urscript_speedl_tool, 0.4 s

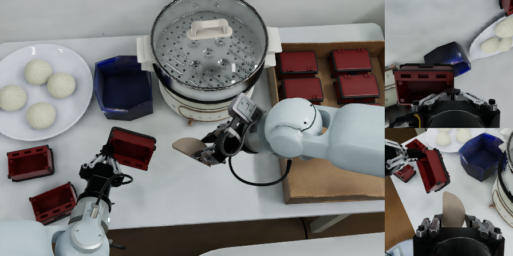R 14 900 331, -54 82 16, 49 16 86, 45. L -191 912 352, 3 43 90, -94 -30 17, 3. Camera 1094, 0 92 39, 100 0 0

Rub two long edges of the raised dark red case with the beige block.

speedl(in_tool([-0.156, 0.062, 0.087, 0.48, -0.15, -1.11]), a=5) # right
rq_move(255) # right
speedl(in_tool([-0.001, 0.000, 0.000, 0.00, 0.00, 0.00]), a=5) # left
rq_move(255) # left
